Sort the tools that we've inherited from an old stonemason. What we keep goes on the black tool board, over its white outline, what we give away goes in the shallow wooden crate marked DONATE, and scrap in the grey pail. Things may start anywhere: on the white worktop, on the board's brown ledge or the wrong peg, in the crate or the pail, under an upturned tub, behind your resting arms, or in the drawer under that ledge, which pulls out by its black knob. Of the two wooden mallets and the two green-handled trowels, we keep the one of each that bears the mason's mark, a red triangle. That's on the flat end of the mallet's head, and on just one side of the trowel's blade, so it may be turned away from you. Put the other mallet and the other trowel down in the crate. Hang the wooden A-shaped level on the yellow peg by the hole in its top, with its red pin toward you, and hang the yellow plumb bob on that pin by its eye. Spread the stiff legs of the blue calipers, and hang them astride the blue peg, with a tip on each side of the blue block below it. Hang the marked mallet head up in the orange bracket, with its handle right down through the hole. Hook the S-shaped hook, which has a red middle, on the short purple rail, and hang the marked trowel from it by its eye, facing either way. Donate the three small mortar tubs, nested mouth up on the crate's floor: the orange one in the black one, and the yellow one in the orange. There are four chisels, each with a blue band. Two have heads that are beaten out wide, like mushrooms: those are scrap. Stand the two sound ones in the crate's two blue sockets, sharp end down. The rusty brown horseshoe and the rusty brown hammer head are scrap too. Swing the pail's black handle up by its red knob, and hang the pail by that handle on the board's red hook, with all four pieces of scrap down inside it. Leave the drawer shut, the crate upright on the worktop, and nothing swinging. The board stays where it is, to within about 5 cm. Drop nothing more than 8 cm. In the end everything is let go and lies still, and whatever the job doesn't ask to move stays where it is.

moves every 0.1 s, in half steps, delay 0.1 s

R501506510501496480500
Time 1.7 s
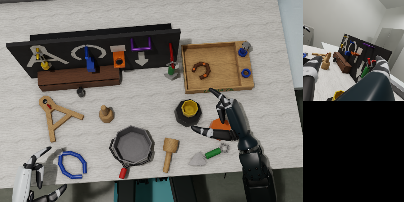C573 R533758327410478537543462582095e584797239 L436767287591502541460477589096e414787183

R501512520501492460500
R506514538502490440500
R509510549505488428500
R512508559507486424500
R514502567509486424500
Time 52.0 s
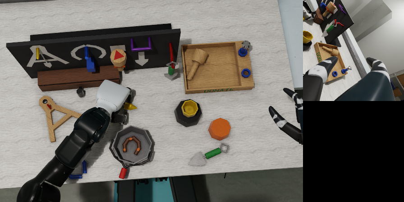C573 R580744327432513572538422550056e623775227 L479799339527596490522503597034e424770266

L469424508504502500500
L447420509506504500500
L407428506508506504505
L384440501508506506505
L368466490506504506506
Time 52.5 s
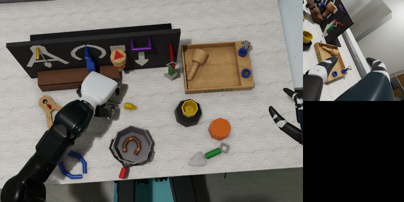C573 R580744327432513572538422550056e623775227 L465782339526596491528501596035e413761265

L367488482506506506505
L385518475504504506500e422472441
L404538472502502506500e434478442
L434546472500504506500
L453548475498502506500
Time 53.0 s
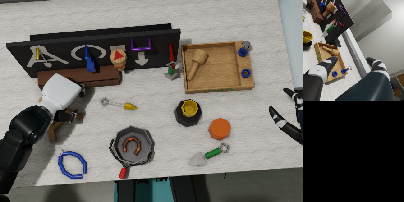C573 R580744327432513572538422550056e623775227 L442783334522598495533498594036e398754255

L477532485
L491516491e491494491
L496504498e492490498
hold
hold
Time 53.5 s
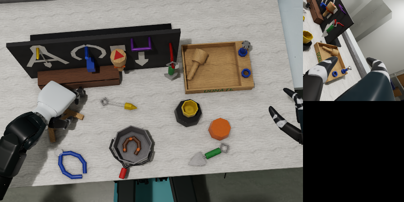C573 R580744327432513572538422550056e623775227 L439788332520598493534500594036e395755252

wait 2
L502518498
L504538498
L504554494
L508560493e500506494
L508550493e496496498
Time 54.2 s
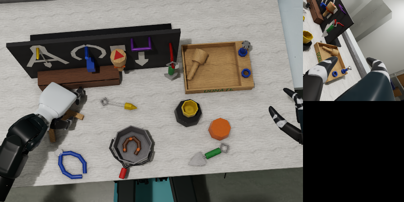C573 R580744327432513572538422550056e623775227 L440793333521598495533498594037e396756251

L501542492
L498532498
L500532498
L502526496498500500490e496492502
L504520494498502500490e492484503
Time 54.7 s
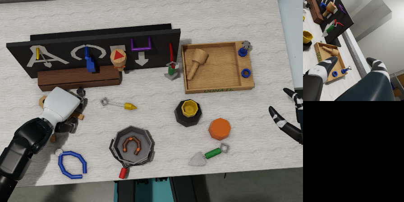C573 R580744327432513572538422550056e623775227 L442802332521598494533499594037e396757251

L498510496500502502481
L498508498500500502485
L498506498500500500480
L500504498500500500486
L500504498498500500489e494486504
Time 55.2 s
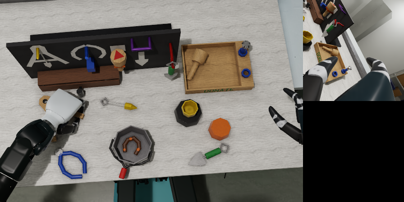C573 R580744327432513572538422550056e623775227 L442803332521598494534498594015e395755251

L500504498498500500489e494486504
L498504498498500502489
hold
hold
L499478492508502504490
L497454484517506509490
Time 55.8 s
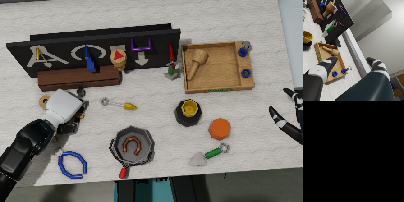C573 R580744327432513572538422550056e623775227 L442803332520598494534499594015e394754250

L498432468539514518490
L497422458557520526490
L501434452562524526490
L497450456560522526490
L494466472559520526490
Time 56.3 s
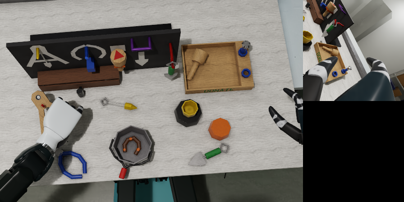C573 R580744327432513572538422550056e623775227 L440787326501594535549469581014e386751239

L493474484556522528490
L492486507556520528490
L488490527557520526490
L482496559557518526490
L483494581558518528490e550566533
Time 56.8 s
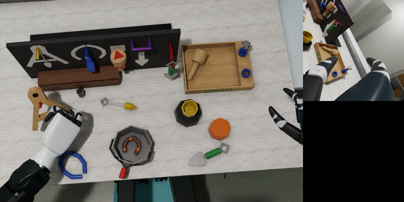C573 R580744327432513572538422550057e623775227 L438778330492555583575449541014e387757233

L484492595551516523490e565570554
L484486599543512515490
L487486585528506508490
L494486570516502503490
L504484538508502501490e532514532
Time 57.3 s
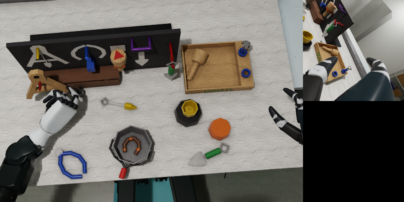C573 R580744327432513572538422550057e623775227 L434778349495527596586452518014e398767243

L505486518e519512511
L504490504
L504498500
L504500498
L504500498
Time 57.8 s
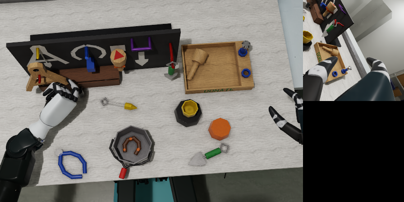C573 R580744327432513572538422550057e623775227 L434776351495525597585451517014e401768247

hold
hold
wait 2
L501500510
L503500518
L503498522
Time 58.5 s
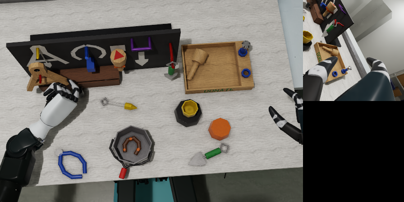C573 R580744327432513572538422550057e623775227 L434777352495526596586451517014e402769247

L503496522e527514516
L501496514e521516509
L498494508
hold
hold
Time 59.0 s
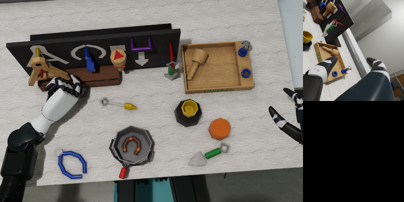C573 R580744327432513572538422550057e623775227 L435776355496525597586451516014e405770250

hold
hold
L498500502
L498502506
L498500508
L499498508
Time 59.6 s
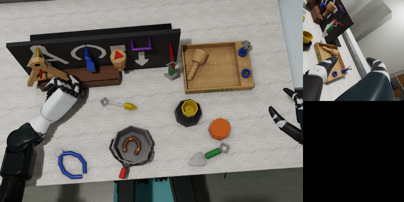C573 R580744327432513572538422550057e623775227 L434778355495526596586452517014e406770250

L501494508e518512507
L501494510e522514507
L501494510
L499500508
L497500512
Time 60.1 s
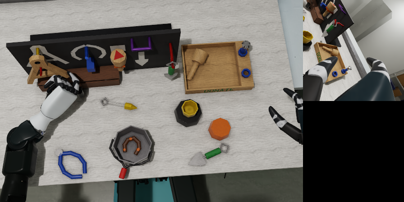C573 R580744327432513572538422550057e623775227 L434777357496525597586451517014e409771252

L497498520
L497498522
L497498522
L497500520500500502490
L497502516
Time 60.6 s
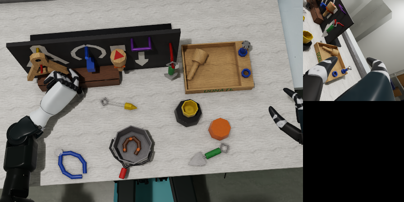C573 R580744327432513572538422550057e623775227 L434777360496526597586451517014e411770256

L497502510e515502513
L498500506e512504505
hold
hold
hold
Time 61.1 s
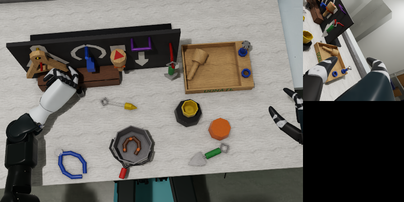C573 R580744327432513572538422550057e623775227 L433777362496525597586452516014e413770258

hold
L500500502496502500490
L500498504494506500490
L500500506494506500490
L500500506494504500490
L500498504
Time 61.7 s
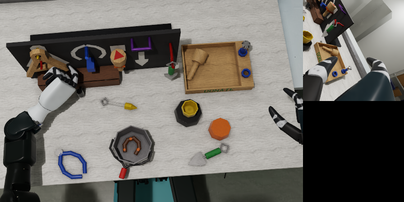C573 R580744327432513572538422550057e623775227 L433777363499528596586452516014e413769259

hold
hold
hold
L500498500500500500514
L500498500500500500512
L500498498500500500521
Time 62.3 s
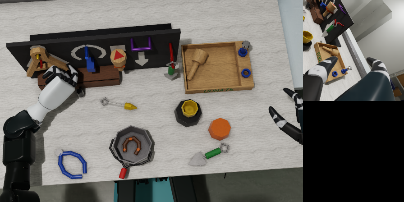C573 R580744327432513572538422550057e623775227 L433777363499530595586452516017e413768260

L500498496500500500516
L500498496502500500510
hold
L499500488
L500494476
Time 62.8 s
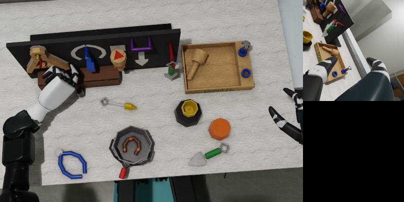C573 R580744327432513572538422550057e623775227 L433777362499529596586452515029e412768258

L499490456
L498490442
L510492431483494491500
L523496427465488482500
L546496431453486475505
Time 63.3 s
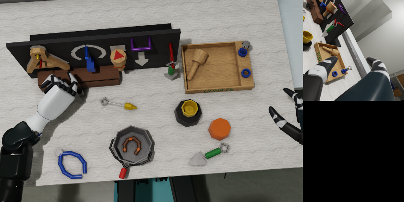C573 R580744327432513572538422550057e623775227 L435774352497538593583449523029e405772247

L558500442448484473505
L571498456448484471508e496498498
L576496469450482469507e502486524
L577500481450484473508
L581500489450484473507
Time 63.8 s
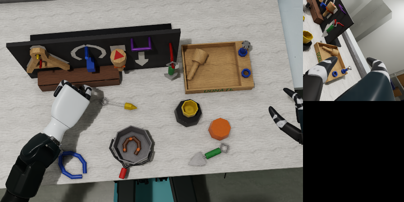C573 R580744327432513572538422550057e623775227 L449776341500581559558452566035e405773245

L586504497450482469509
L588506504450482467507e550484573
L584514507450480467506e544474571
L571528510448480471505
L566536506452482471505
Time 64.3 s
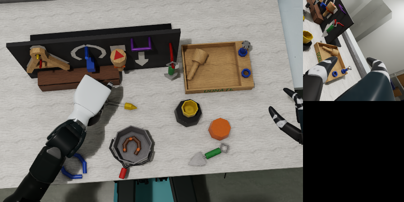C573 R580744327432513572538422550057e623775227 L465781340517596522536474590041e415772257

L562540504456484473500
L546538501465486478500
L534532500473488482500
L518518499485494491500
L506506498494498498500e502494506
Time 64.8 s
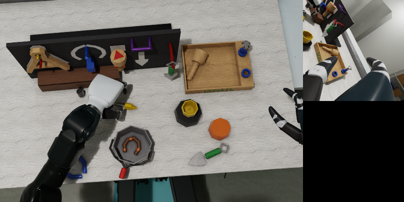C573 R580744327432513572538422550057e623775227 L476790340534594494522498597042e426772264

hold
hold
hold
hold
hold
L504518500
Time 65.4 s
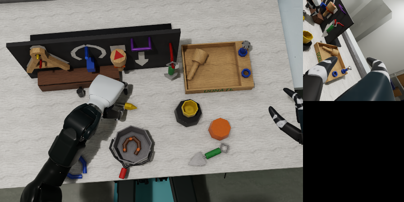C573 R580744327432513572538422550057e623775227 L477791340535594493521499598042e426772265

L510536501
L510548495
L511552491
L506546492
L506544494
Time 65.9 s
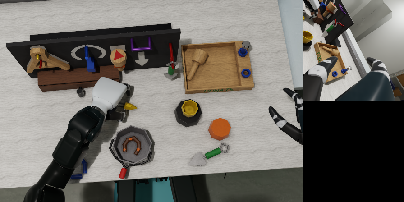C573 R580744327432513572538422550057e623775227 L478797341535593494521498598042e428775263

L504532494498500500489
L504520492498500500489
L502514494498500500481
L504512494498500500486
L502510496498500500475
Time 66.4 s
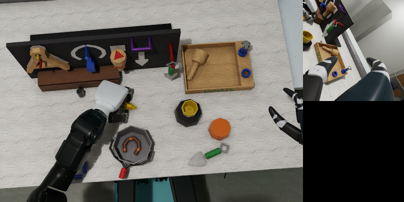C573 R580744327432513572538422550057e623775227 L479802340536593494521499598022e429777262

L502508496498500502481
L500506496500500502485
L500506496500502500485
L500506496498500500485
L498508498
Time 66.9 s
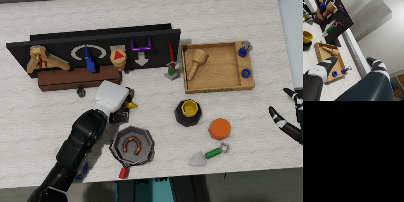C573 R580744327432513572538422550057e623775227 L480802340535593494521498598019e428777261

L500506498
L500506496
L500506496
L500504498
L500504498
L500504498
L500504498
L500504498
L500504498
L500504498
L500504498
hold
L500504498
hold
L492478499506506506490
L484454499513512513490
L460428501532526528490
L439404510550536537490
L421400511558538540490
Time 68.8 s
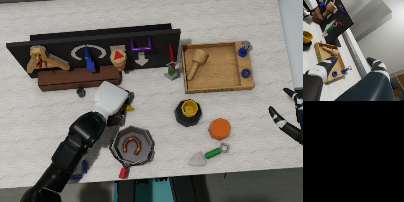C573 R580744327432513572538422550057e623775227 L476798338522598499533493594019e422773261

L411406506558538542490e381418479
L406418498555540544490e378408466
L398424498553540545490
L396432497551540543490
L398440498551540543490
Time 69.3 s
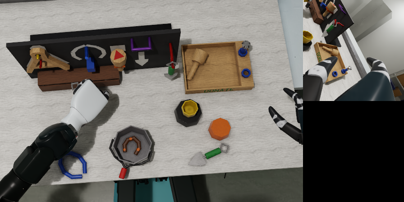C573 R580744327432513572538422550057e623775227 L455781339493591541568474568019e399758254

L400456500549538543490e425418445
L402464504547538543490
L405468514547536543490
L410470522548536541490
L426480529544534537490e494474504
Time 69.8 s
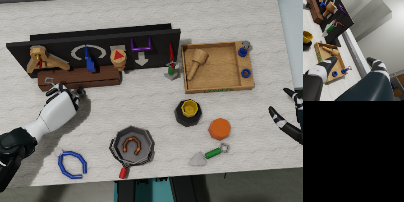C573 R580744327432513572538422550057e623775227 L431773341485555582596487525019e386744244

L440488534538530534490e507488520
L465490542527520522490
L485492545515512509490
L504490530510508503490
L511482515506506498490
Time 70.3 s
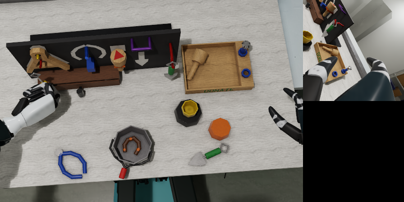C573 R580744327432513572538422550057e623775227 L420776348489538592599501512019e387744247

L512478505504504498490
L510478503
L510478501
L510478501504504500490
L508484501
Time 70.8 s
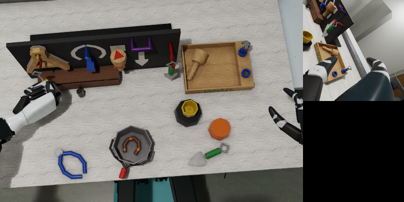C573 R580744327432513572538422550057e623775227 L421775349490537593599501510019e388745248

L504490500
L502494500
hold
hold
hold
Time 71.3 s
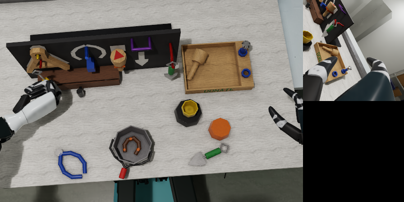C573 R580744327432513572538422550057e623775227 L422774349490536593600501510019e388744249

hold
L500500500500506506490
L500500500501510512490
L496498504501510514490
L496500504501510514490
L496498504501506510490
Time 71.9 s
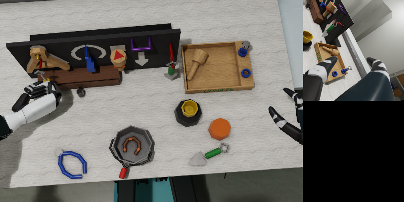C573 R580744327432513572538422550058e623775227 L422773349495535594599510502019e389742250

L498498504
hold
hold
hold
L498506506
L497510512
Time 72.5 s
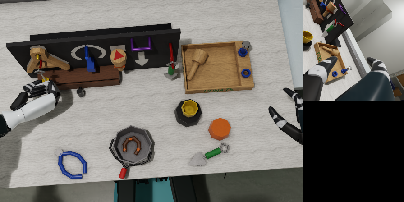C573 R580744327432513572538422550058e623775227 L421773349495534594599512501019e389742251

L499512514
L503510514
L501508512
L501506512
L501506512
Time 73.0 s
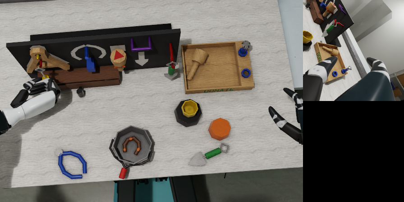C573 R580744327432513572538422550058e623775227 L421775352495534594599512501019e392743254

L501506512
L501508512
L501510514
L501510516
L501508518502500500490
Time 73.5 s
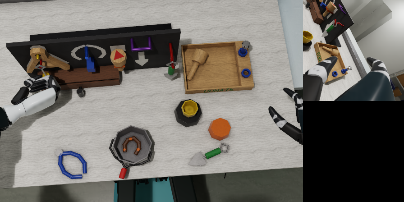C573 R580744327432513572538422550058e623775227 L421777355495534594599512501019e394744257

L501510514
L501512510502500498490
L502510506
L502506502
L502504500
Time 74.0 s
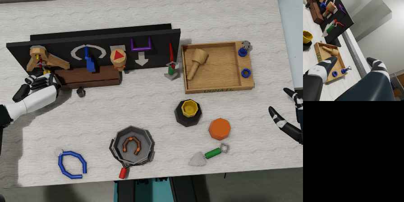C573 R580744327432513572538422550058e623775227 L421779357495532594599511501019e397746260

hold
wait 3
L502502498500500500514
L502500498500500500512
L500500498500500500522
L498500496500500500516
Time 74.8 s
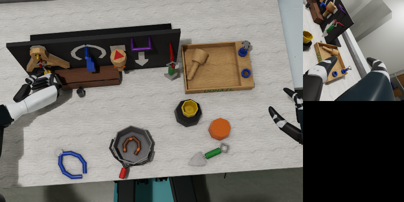C573 R580744327432513572538422550058e623775227 L421779357496532595599511501027e397746260

L498500496500500500510
L498500498500500500505
L498490494
L499480486
L500464476
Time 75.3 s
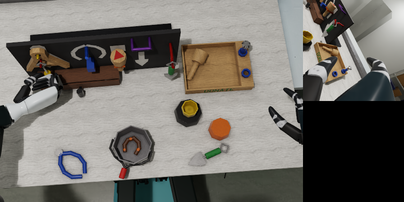C573 R580744327432513572538422550058e623775227 L422777356496533594599511501034e395745257

L500454468
L508450460493488492500
L519450455485476483500
L539470454478468475500
L553488459472462470500
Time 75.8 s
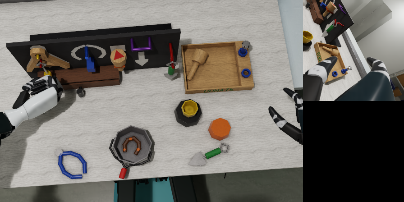C573 R580744327432513572538422550058e623775227 L424768349486541590599503514034e387740250

L564512468468460468500
L570524476470460468500
L571540488472460466500e526530530
L570554496472460464500e538532540
L556560504474462470500
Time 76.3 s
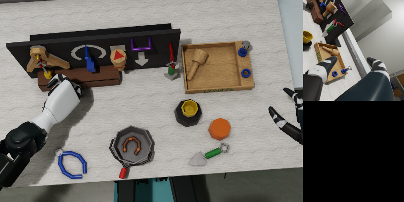C573 R580744327432513572538422550058e623775227 L435774345471569566582484554034e389745249

L550556507478466473500
L538548506483476477500
L526542506487482481500e523510523
L508524504493488490500e509494515
L498506504
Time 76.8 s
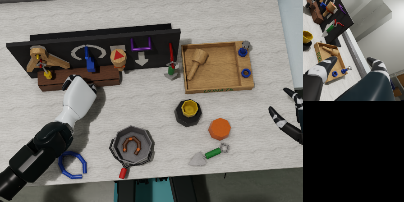C573 R580744327432513572538422550058e623775227 L444787345473585545563481575034e397752256

L500494504
L498494504
L498494504
L498496502
L500496502
hold
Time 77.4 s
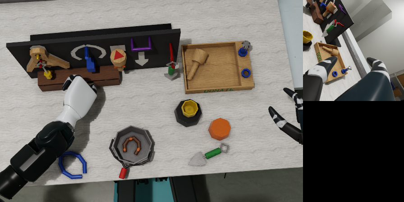C573 R580744327432513572538422550058e623775227 L444787346472585545563480575034e397752257

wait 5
L498518504
L493536510
L493544510
L494548506
L496542504e506502504
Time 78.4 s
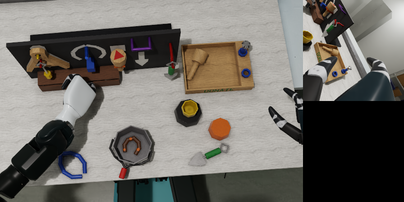C573 R580744327432513572538422550058e623775227 L443792348473584546562479575034e398753257

L496540504e506500506
L496526502498500502491
L498512502500500502491
L502504502500502500484
L500504502500502500487
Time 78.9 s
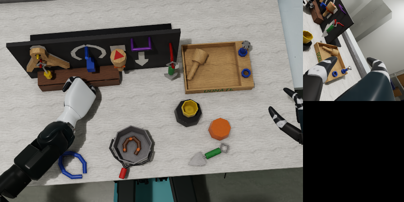C573 R580744327432513572538422550058e623775227 L442797349472585545562480576027e399754257

L500502502500500500480
L500502500500500500484
L500504500500500500485
L500504500500500500485
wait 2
L503502478
L505502458
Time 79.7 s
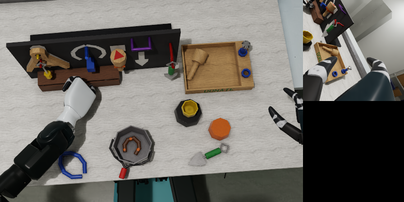C573 R580744327432513572538422550058e623775227 L442797349472585545562480576019e399754257

L508504438
L508504432
L508504430
L509504428
L509504428
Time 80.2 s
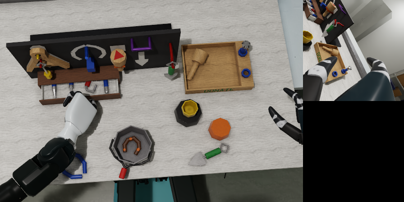C573 R580744327432513572538422550058e623775227 L443797336472584545562480576019e394755250

L509504428
L508504438
L505502446
L504502466
L501502482
